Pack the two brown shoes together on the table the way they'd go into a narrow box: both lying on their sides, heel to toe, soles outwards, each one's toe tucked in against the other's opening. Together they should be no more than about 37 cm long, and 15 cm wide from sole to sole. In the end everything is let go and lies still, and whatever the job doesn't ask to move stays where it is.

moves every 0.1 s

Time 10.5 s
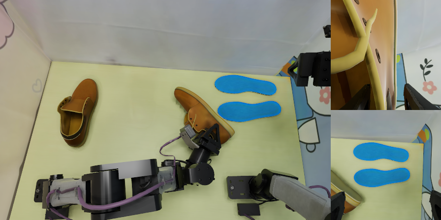C573 R586606308500589546600499501090 L542664286548513587528404499034

L500497501
L501496501
L501495500
L502495500
L502495499
L501488498501500497500
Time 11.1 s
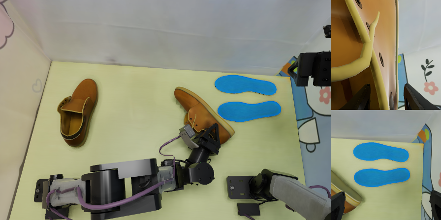C573 R586606308500589546600499501090 L541664287547513587528404499034

L500482496501500495500
L496484492501499496500
L493490487501499497500
L489497480
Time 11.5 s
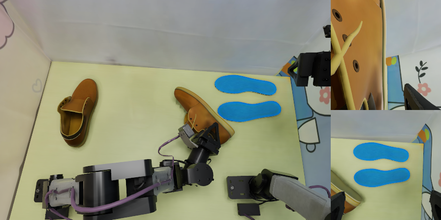C573 R586606308500589546600499501090 L540660286547511588526403498034

L486500474
L483501469500499501500
L480500467500498503500
L477495470501497505500
